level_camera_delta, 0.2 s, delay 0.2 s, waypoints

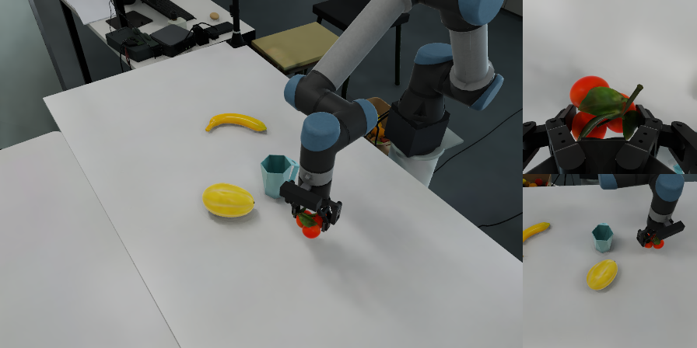R 120 874 739, 0 100 0, -84 0 55, 70. Camera 955, 0 70 72, 100 0 0

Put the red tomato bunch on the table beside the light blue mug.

R489541576500488500460
